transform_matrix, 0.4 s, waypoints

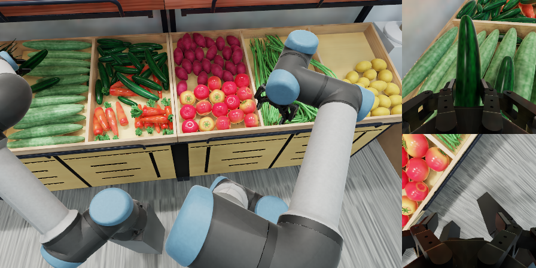R 323 -251 894, -4 0 -100, -66 -75 2, 85. L 583 792 807, 67 -47 -58, -73 -56 -40, 34. Camera -171 -18 1539, 53 1 -85, 5 -100 2
right matrix: 0.752 -0.658 -0.036 0.323 -0.658 -0.753 -0.001 -0.251 -0.026 0.025 -0.999 0.894; gripper: 0.085
left matrix: 0.135 -0.730 0.670 0.583 -0.687 -0.556 -0.468 0.792 0.714 -0.398 -0.576 0.807; gripper: 0.034

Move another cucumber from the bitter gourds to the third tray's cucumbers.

left matrix: 0.091 -0.753 0.651 0.590 -0.726 -0.498 -0.474 0.774 0.682 -0.429 -0.592 0.807; gripper: 0.017
